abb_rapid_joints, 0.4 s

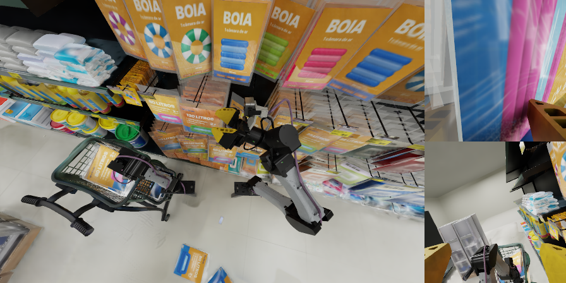R joints 37 50 72 0 -38 37, 134 -2 1398, 22 93 29, 92 -10 -38, 87. L joints 68 105 34 23 0 -111, 145 592 840, 25 63 -73, -8 77 64, 56. Camera -90 7 1731, 43 2 -90, 3 -100 -1
T_ROB_R: MoveAbsJ [36.5,50.0,72.4,-0.3,-37.9,37.3], vmax, fine, tool0;
T_ROB_R: g_MoveTo 87.3;
T_ROB_L: MoveAbsJ [67.8,104.8,34.5,23.2,-0.3,-111.4], vmax, fine, tool0;
T_ROB_L: g_MoveTo 56.3;

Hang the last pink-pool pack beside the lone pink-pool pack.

T_ROB_R: g_MoveTo 88.2;
T_ROB_L: MoveAbsJ [65.0,98.0,30.0,23.9,-4.3,-112.7], vmax, fine, tool0;
T_ROB_L: g_MoveTo 34.8;
